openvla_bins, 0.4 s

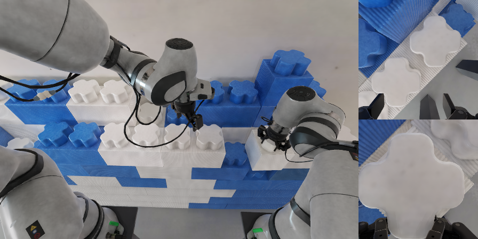R 415 118 795, 16 56 81, 71 51 -49, 57. L 33 18 708, 10 59 80, 67 56 -49, 90. Camera 1603, -2 -67 -74

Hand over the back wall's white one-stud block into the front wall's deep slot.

128 137 139 128 128 128 46 154 147 145 129 129 128 255
